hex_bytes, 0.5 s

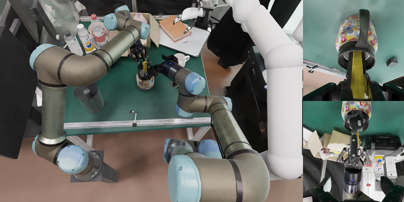R 19 729 606, -50 44 75, -82 3 -57, 88. L -47 871 699, 37 72 -59, 83 4 56, 24. Camera 1054, 0 89 46, 100 0 0

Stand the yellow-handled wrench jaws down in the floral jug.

80080080080080080000F88B80286B800800800FFF
